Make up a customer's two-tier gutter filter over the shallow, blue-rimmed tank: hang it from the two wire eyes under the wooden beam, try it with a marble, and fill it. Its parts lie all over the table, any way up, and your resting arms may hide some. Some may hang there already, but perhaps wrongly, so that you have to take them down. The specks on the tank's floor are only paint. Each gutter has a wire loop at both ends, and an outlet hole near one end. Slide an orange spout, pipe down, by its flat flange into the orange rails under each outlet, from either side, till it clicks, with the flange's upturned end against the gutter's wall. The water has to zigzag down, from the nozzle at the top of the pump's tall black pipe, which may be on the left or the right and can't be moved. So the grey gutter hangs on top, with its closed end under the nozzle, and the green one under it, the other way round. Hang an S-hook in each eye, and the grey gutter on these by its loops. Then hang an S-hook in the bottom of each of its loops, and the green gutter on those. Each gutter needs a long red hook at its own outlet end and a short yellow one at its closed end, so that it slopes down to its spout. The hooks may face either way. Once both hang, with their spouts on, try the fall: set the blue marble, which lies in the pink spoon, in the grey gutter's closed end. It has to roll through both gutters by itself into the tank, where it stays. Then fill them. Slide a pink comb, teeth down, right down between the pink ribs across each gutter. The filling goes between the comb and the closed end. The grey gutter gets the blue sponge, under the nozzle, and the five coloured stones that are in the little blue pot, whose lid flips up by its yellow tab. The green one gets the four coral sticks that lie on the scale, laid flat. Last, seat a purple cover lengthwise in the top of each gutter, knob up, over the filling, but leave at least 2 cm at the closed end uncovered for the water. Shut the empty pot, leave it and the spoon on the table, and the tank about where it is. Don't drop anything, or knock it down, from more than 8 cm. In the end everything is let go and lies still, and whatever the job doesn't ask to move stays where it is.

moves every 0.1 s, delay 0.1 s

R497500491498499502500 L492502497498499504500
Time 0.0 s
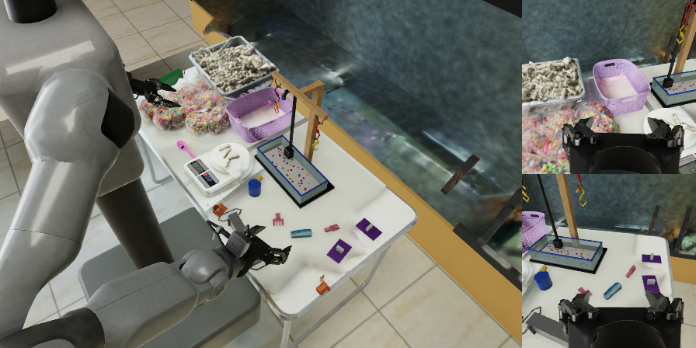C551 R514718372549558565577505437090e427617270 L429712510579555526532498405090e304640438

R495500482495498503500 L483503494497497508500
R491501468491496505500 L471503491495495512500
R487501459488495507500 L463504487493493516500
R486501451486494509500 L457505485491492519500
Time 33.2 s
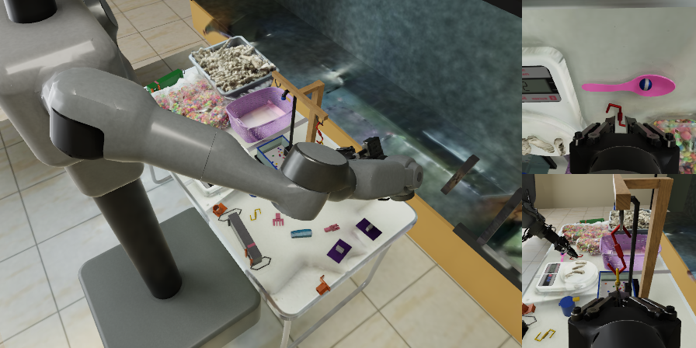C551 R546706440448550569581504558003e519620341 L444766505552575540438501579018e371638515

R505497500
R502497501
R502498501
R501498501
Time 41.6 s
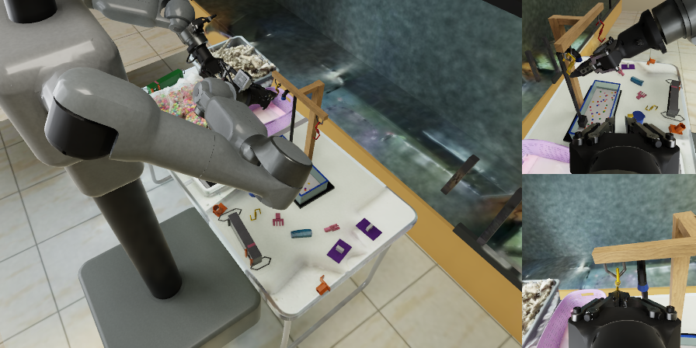C551 R515691489555548568567524430003e511639359 L478692485555566449433498426018e351619520

R498505499
R499503499
R499503499
R499503499
R499503499
R499502499
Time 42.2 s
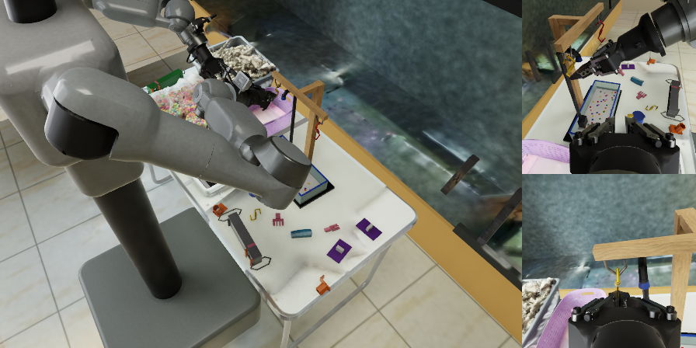C551 R514692489554548569567524430003e510639360 L478692485555566449433498426018e351619520

R500502499
R500501499
hold
R500501499500500500514
R500501499500500500512
R500501499499500500510
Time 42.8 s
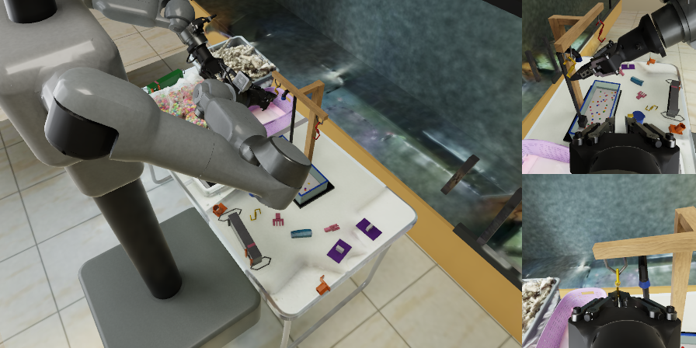C551 R514693489554549569567524430008e510639360 L478692485555566449433498426018e351619520

hold
hold
hold
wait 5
R495495494 L500505492500501500538
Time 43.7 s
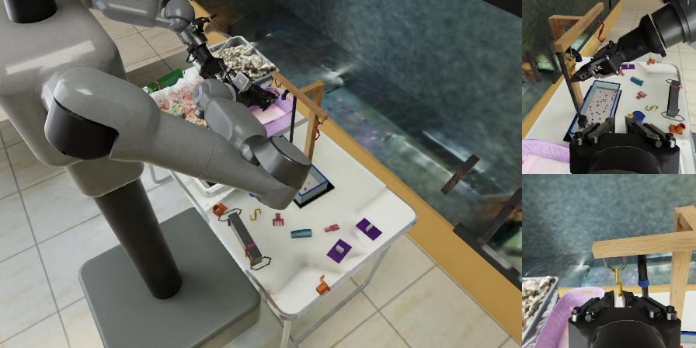C551 R514693488554549568567523430014e510639359 L478692485555566449433498426018e351619520

R489490488 L501511484500502500538
R487487479 L500521469500503501527
R489487473 L500528459500505501509
R505499461 L500532452500506501500
